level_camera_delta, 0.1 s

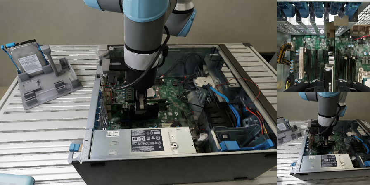R 4 394 307, -3 100 -1, -6 1 100, 21. Camera 485, 1 72 69, 100 -1 0

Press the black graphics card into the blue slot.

R500503500500500500479
